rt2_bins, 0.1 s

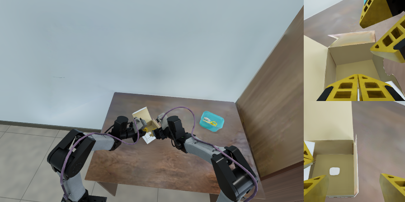R 402 -27 86, 60 52 -61, 66 -76 0, 64. L 382 52 75, 47 -78 -41, -85 -52 0, 0. Camera -46 0 864, 64 3 -77, 8 -100 3

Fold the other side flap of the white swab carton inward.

0 126 131 129 128 128 128 85 128 128 128 128 128 128 255
